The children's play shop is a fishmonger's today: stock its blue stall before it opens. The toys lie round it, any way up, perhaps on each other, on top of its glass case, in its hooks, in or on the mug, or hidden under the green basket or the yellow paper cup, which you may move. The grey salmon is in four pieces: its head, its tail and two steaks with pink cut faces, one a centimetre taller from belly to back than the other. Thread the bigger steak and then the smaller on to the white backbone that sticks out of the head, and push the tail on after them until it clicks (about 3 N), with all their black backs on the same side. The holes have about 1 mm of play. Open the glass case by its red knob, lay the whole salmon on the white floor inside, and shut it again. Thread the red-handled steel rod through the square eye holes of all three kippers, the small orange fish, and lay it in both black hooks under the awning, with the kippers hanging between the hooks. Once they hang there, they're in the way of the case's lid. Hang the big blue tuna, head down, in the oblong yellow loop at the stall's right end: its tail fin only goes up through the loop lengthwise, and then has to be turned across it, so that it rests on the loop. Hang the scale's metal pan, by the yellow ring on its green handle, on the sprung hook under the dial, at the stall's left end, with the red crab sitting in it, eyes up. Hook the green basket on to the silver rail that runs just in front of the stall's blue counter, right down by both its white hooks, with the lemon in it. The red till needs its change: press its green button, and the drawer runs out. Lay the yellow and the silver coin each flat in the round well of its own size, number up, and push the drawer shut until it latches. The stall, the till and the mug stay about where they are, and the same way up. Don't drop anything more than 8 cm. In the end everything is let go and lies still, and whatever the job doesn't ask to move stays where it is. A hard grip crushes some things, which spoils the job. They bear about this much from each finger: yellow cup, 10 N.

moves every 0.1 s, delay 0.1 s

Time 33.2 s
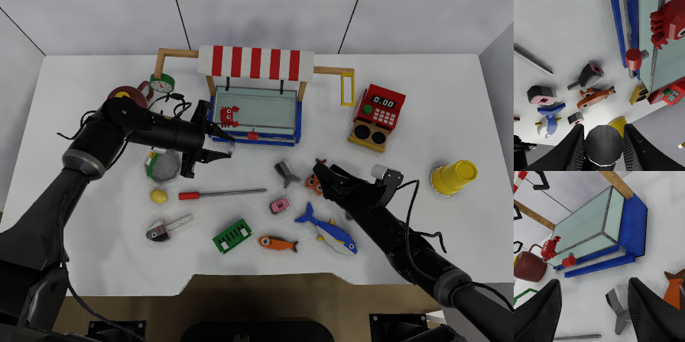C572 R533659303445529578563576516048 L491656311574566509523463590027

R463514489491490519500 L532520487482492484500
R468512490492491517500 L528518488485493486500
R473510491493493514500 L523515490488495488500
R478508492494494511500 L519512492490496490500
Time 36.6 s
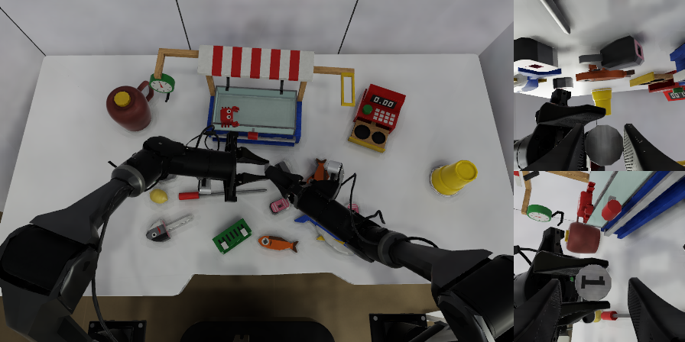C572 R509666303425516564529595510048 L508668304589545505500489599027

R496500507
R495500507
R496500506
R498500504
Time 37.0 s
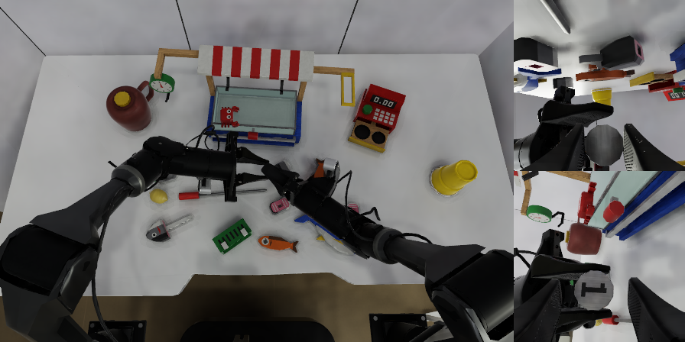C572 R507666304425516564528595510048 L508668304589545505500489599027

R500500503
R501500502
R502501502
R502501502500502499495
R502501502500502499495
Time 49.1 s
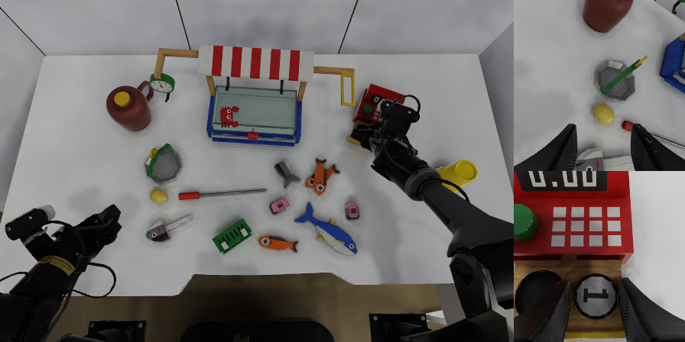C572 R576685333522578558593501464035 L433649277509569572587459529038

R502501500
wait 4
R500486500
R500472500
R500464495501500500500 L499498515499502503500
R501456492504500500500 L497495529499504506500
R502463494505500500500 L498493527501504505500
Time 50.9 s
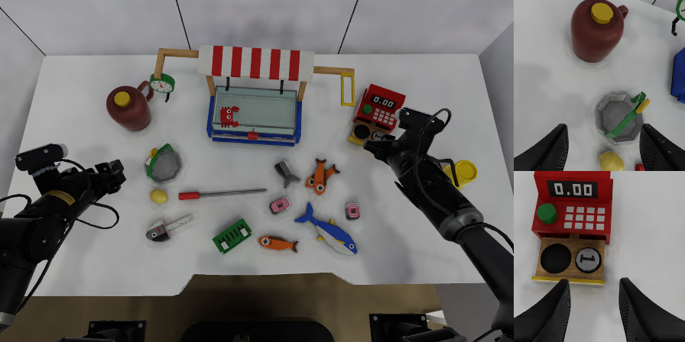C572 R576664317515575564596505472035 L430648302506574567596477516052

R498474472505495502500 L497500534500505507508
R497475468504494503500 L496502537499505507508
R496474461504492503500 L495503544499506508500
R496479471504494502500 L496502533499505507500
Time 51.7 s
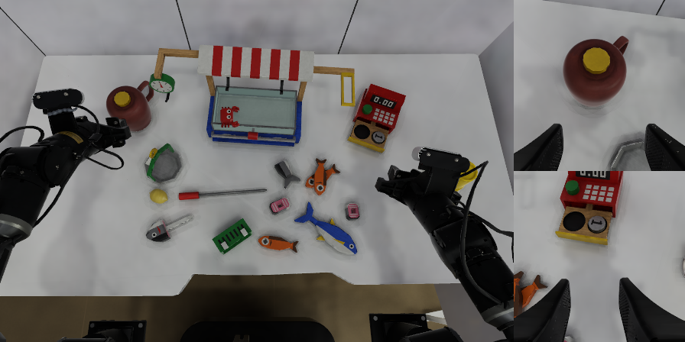C572 R573654296500572570599511488035 L427651326503576565599491505059

R499488471502495502500 L496507526498503505500
R499490474502496502500 L497507522498503504500
R499491475502496502500 L497507521499502504500
R499492478501497501500 L497507517499502504500
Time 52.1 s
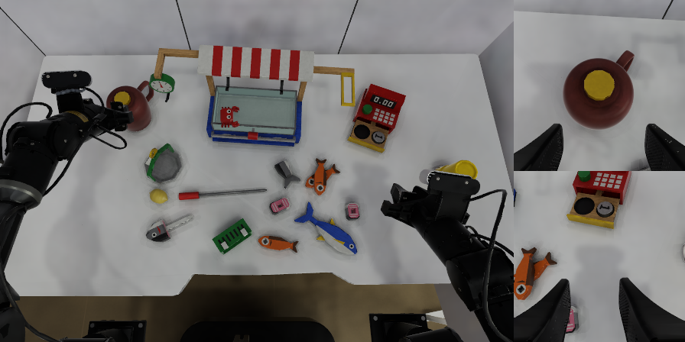C572 R572652288495571570599513494035 L426654333502577564600495503059

R500493482501497501500 L497506514499502503500
R500493485 L498504512
R500493487 L499503511
R500493487502499501500 L499503510499501502500
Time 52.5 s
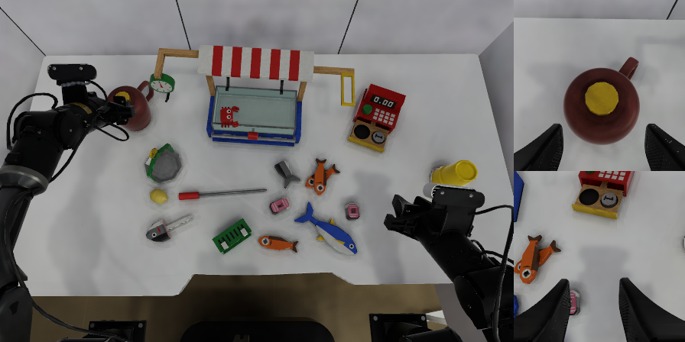C572 R572652284492571570599514496035 L425656337501578563600498501059

R499493487 L499503509
R498493488502497501500 L499503509
R499494490 L499502507
R499494493 L499501504
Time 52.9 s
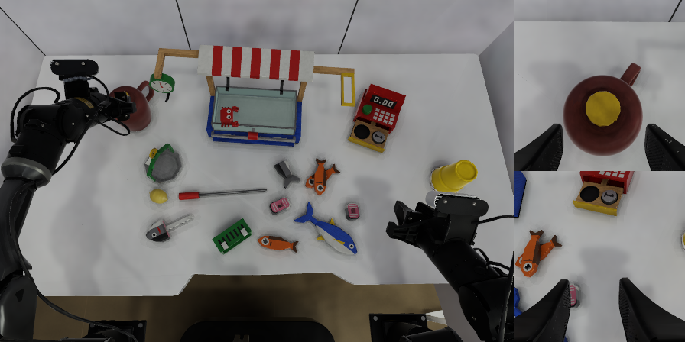C572 R572651281491570570599514499035 L425657340501578563600499500059

R500495495 L499500502
R501494497
R501494497
R501494497
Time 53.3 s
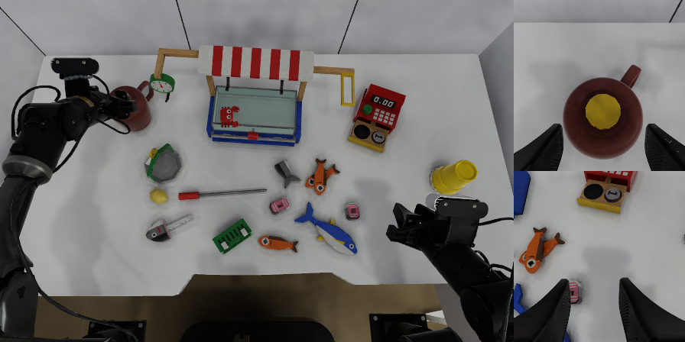C572 R572651280490570570599515499035 L425657340501578563600499500059

R501495498
R500496499
R500497500
R500497500
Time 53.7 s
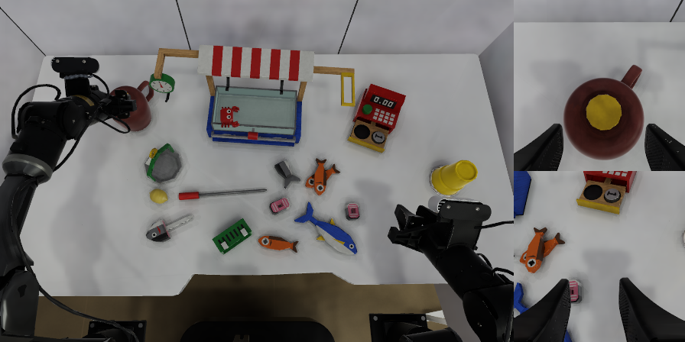C572 R572650279490570571599515499035 L425657341501578562600499500059

R500498501
R500498501
R500498501
R500498501
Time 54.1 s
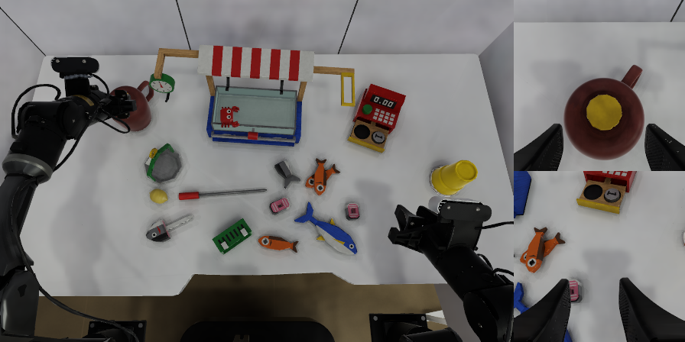C572 R572650279490570571599515499035 L425657341501578562600499500059

hold
hold
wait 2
L501507506
L501512511
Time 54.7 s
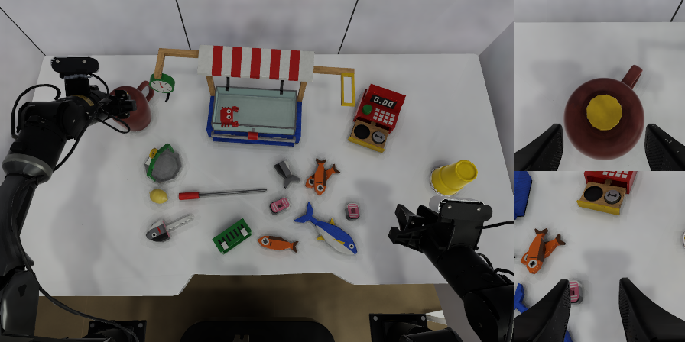C572 R572650279490570571599515499035 L425657341501578562600499500059

L501511510
L501509511
L501507511503501500500
L501506511
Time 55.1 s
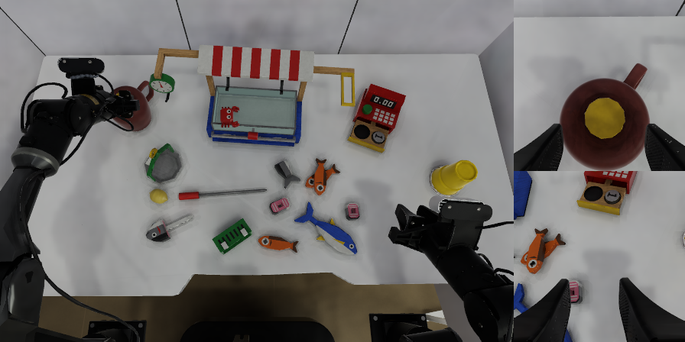C572 R572650279490570571599515499035 L425662344501579561600499500059

L501506510
L501504507
L501504507
L501503507
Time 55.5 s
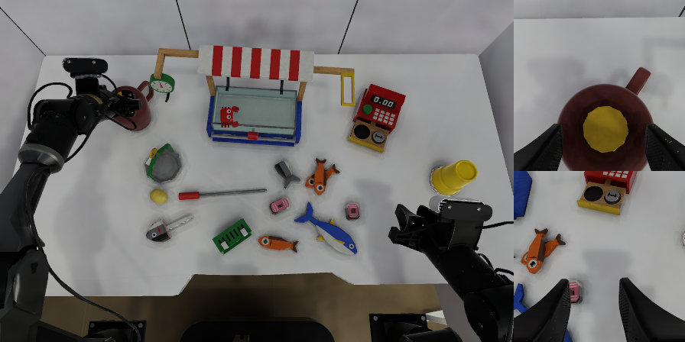C572 R572650279490570571599515499035 L425664346501579562600500499059

L501504508
L501502507
L501500505
L501498503
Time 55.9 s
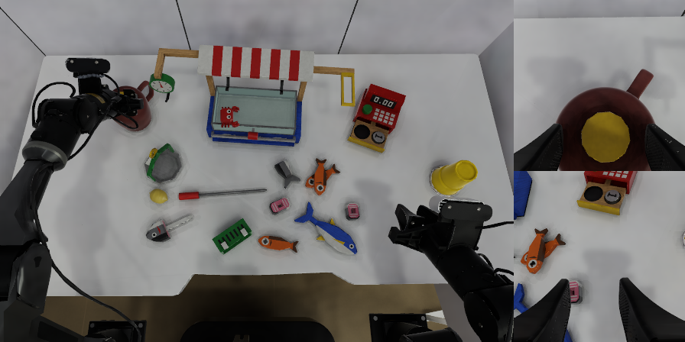C572 R572650279490570571599515499035 L425666347501579562600500499059

L501497503
L501497503
L501497502501500500495
L501498502501500500495
L501499501501500500490
L501500501500500500490
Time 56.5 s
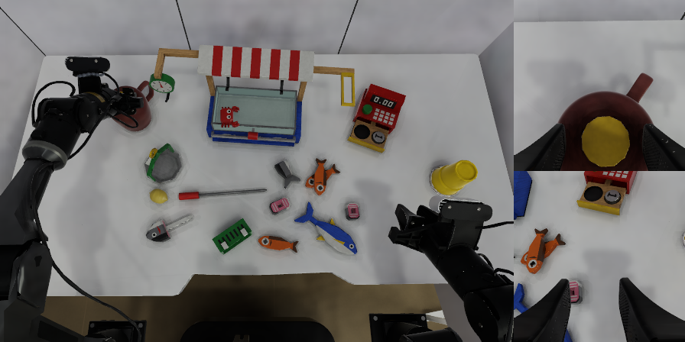C572 R572650279490570571599515499035 L425665348501578563600500499052

L501500500500500500490
L501501499500500500490
L501501499500500500490
L501501499500500500490
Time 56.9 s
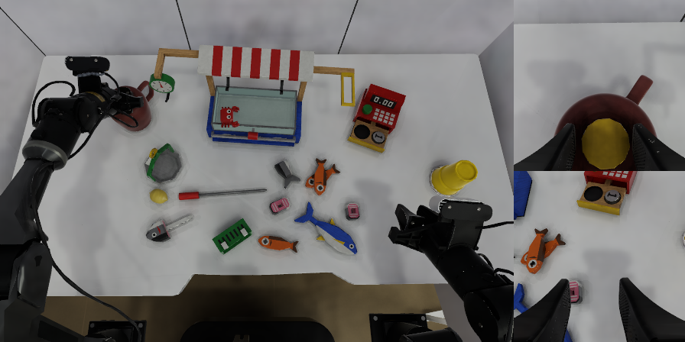C572 R572650279490570571599515499035 L425665348501578563600500499037

L501501499499500500490
L501501499499500500490
L500501499499500500490
L500501499499500500495
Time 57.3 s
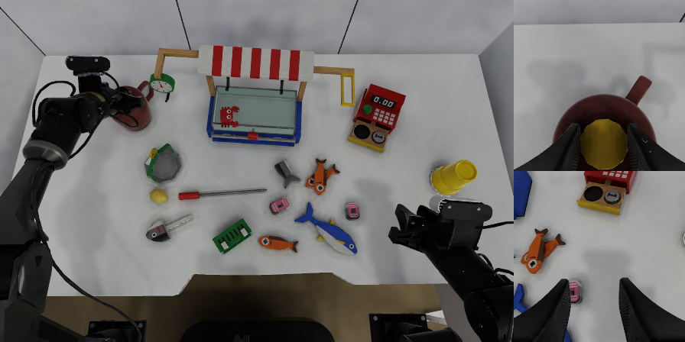C572 R572650279490570571599515499035 L425665348501578563600500499033

L500501499499500500495
L500501499499500500495
L500501499500500500505
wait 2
L500490499
L501479499
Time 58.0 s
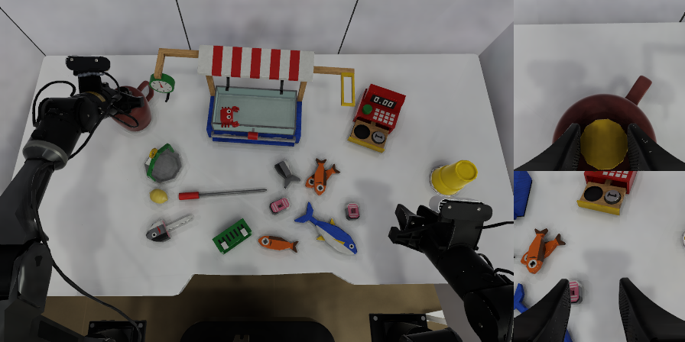C572 R572650279490570571599515499035 L425665348501578563600500499033

L510472493497498496500
L519466489495496492500
L526465483493494488500
L530466479492493486500
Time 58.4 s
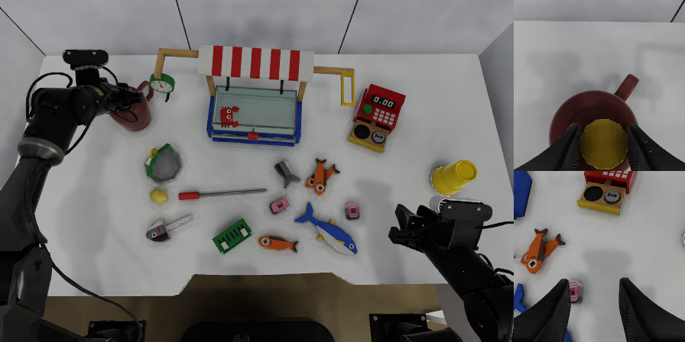C572 R572650279490570571599515499035 L428659345502581558600496501033

L527471481493493487500
L528473479493493486500
L529474478492493485500
L525478481493494487500
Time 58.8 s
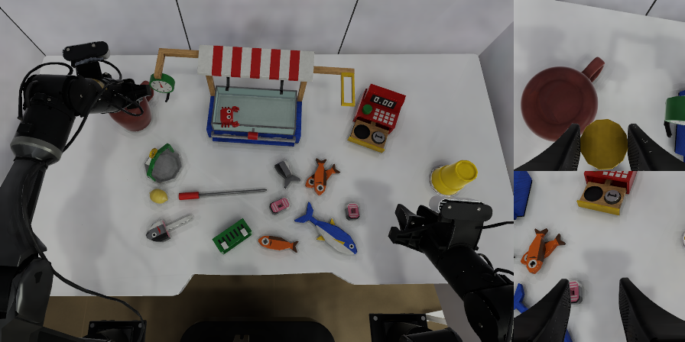C572 R572650279490570571599515499035 L438651338510586549598482512033

L527478480492494486500
L530479477491493485500
L525482482493494487500
L528480486495493485500
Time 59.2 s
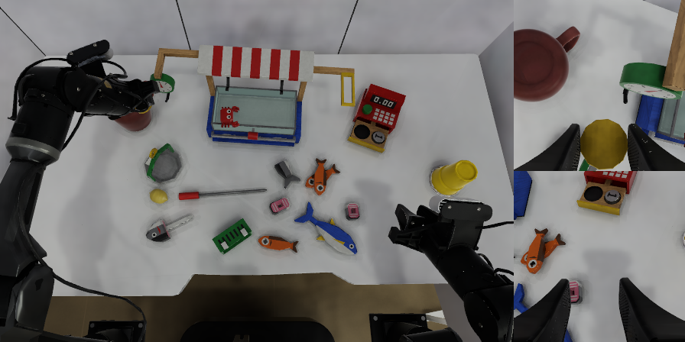C572 R572650279490570571599515499035 L446646332518589542594472520033

L532478490497492483500
R501499514504505503500 L538478491496490479500
R502497527508509506500 L541479491495490478500
R500497538513511511500 L540484489493490478500
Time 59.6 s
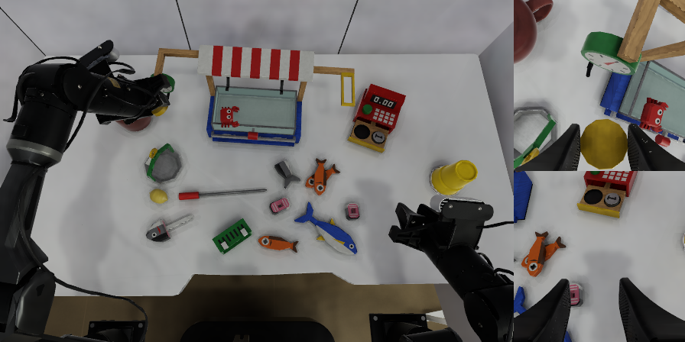C572 R572648283491566574598518496035 L457642329531587539583455533033

R498502542514511513500 L539488487491491479500
R491509538514508516508 L537494485489492479500
R486513534513505518508 L536499482487493480500
R477517525510500520509 L535504479485494481500
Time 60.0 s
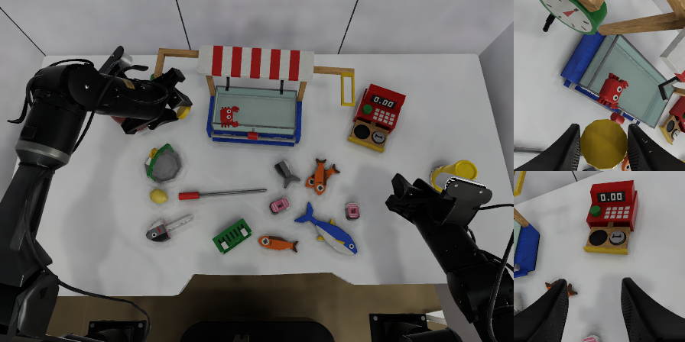C572 R570649296490552585593535489042 L469640325546583533568443547033

R472518518508497521505 L535507478484495482500
R467521509505494522506 L535509477483496483500
R463519504503491523500 L535511477482496484500
R460519498500489523506 L534513476481497484500
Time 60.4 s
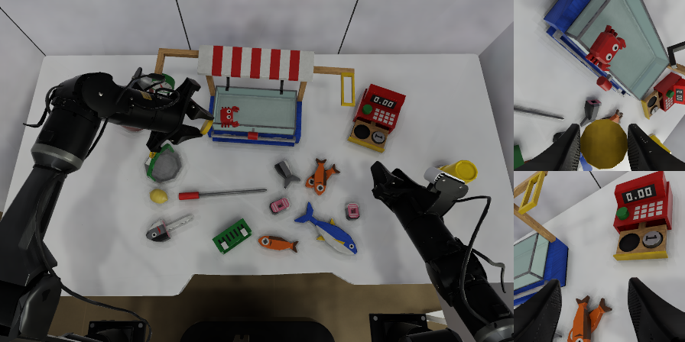C572 R562655301477542588582557495050 L480644317559578521555442561033

R459519494497488522500 L534516475480497485500
R459518490495488522500 L533517474479498485500
R460518487494488522500 L533517473479499485500
R460516485492488521500 L534518475480498485500
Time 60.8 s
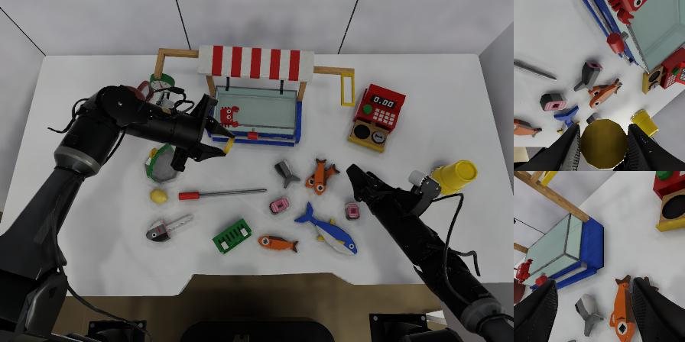C572 R550659300458536583566575501054 L490649309570571506545450574033

R461515484491488521500 L535518477480497484500
R462514483490488520500 L536520480481495484500
R464513482489488520500 L537521484482493484500
R474510485492491514500 L526514491489495489500
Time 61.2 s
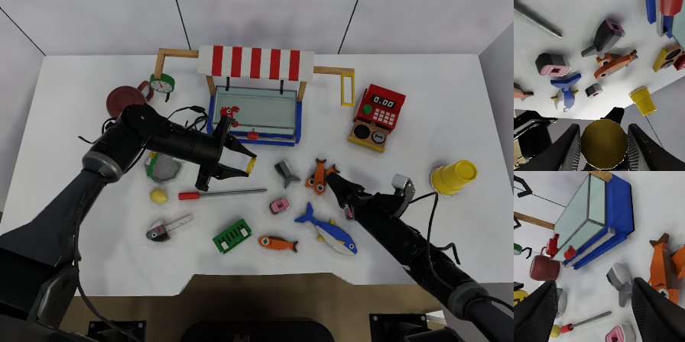C572 R538661296441531574547588500054 L502657301581558494534462586033

R476509485492491512500 L524514492490495490500
R477510485491492512500 L523514491490495490500
R478510485491492512500 L523516491489495490500
R480509486491493510500 L520515492491495491500
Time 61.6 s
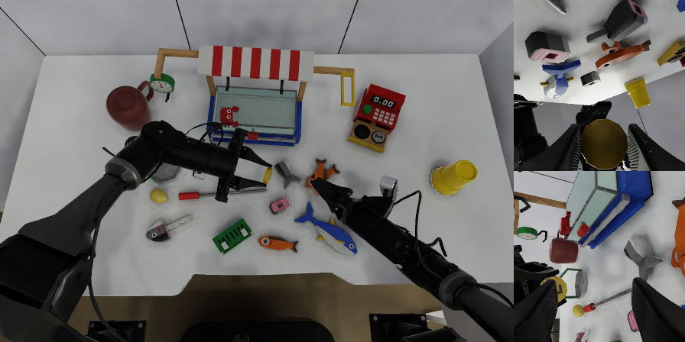C572 R532663294432528568535594497054 L509662298587549491526470592033

R484507487493494508500 L516512494493496493500
R486507489493495506500 L513510496495496494500
R488506490495495505500 L511508497496497495500
R490506491495496504500 L509507498497497496500
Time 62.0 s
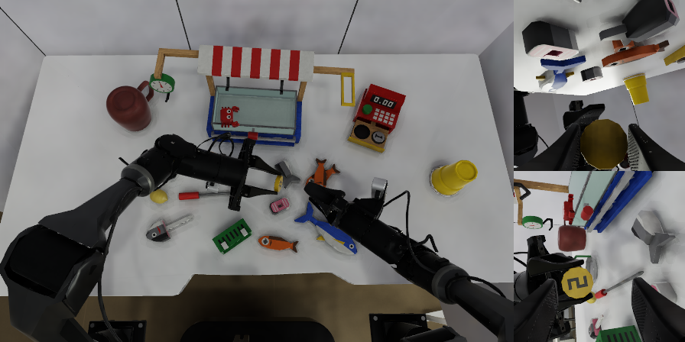C572 R528663292427526564529596493054 L513666296590543491521475594033

R491505492496496504500 L508506498497497496500
R492505492496496504500 L507506498497498497500
R492504493496496504500 L507505498497498497500
R492504493496496504500 L507505498497498497500
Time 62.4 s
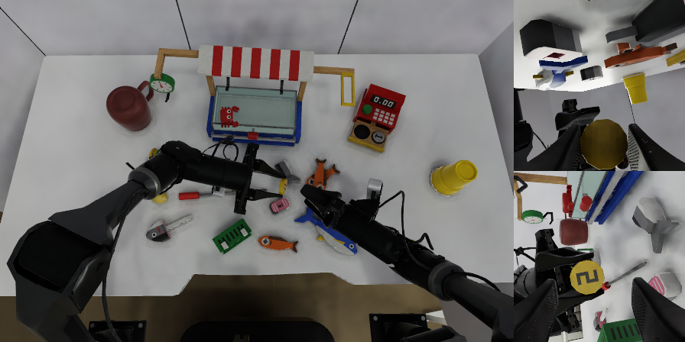C572 R526664290424525560525596490054 L516668295591540491519478596033

R493503494497497502500 L505504499498498497500
R495502495498498501500 L503502500
R496502496
R497502497
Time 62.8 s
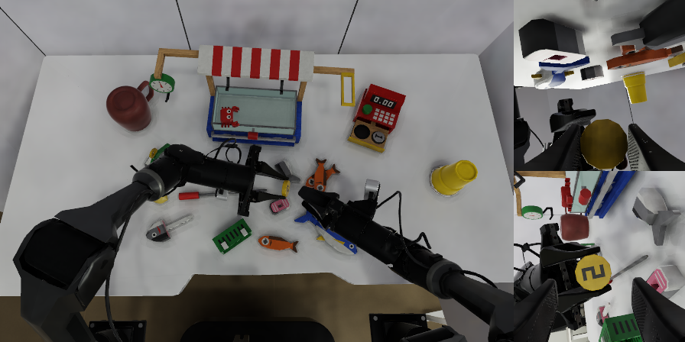C572 R525665290423525559523597489054 L517669294592538491517480596033

R497502497
R497502497
R498502497
R499502498
